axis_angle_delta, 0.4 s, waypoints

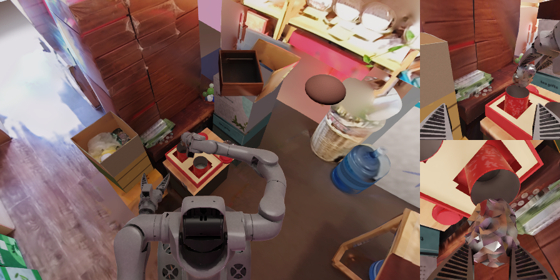R 639 107 219, 66 21 -72, -3 96 26, 52. L 345 255 276, 94 -1 -34, -1 -100 1, 119. Camera -191 -8 1383, 57 -2 -82, -1 -100 1

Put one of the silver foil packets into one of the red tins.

right position: -1.5 3.2 0.3; rotation: -0.78 -0.20 0.60 19.1; gripper: 4.9
